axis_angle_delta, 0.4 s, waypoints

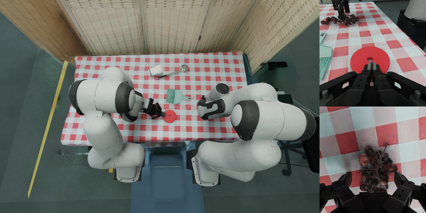R 357 -266 33, 1 -2 -100, 18 98 -1, 80. L 295 42 37, -17 -84 -52, -98 19 0, 1. Camera -13 50 1110, 32 1 -95, 4 -100 0

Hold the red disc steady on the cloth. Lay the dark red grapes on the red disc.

right position: 1.0 0.1 -1.5; rotation: 0.70 0.20 -0.69 1.4
left position: 0.5 0.3 -0.9; rotation: 0.95 -0.30 0.05 0.8; gripper: 0.0
